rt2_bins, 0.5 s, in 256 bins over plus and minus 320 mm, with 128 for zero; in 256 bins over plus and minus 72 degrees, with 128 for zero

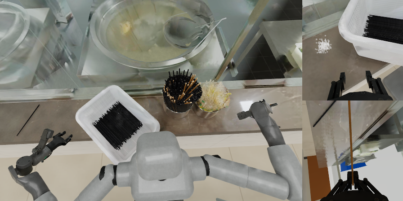R 294 -679 268, 33 -69 -64, 94 29 17, 4. L 260 545 174, 71 -38 -59, -47 -88 -1, 44. Camera -27 30 1112, 45 -2 -89, -9 -100 -2

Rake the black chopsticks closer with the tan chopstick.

0 137 162 124 160 136 171 255 128 128 128 128 128 128 102
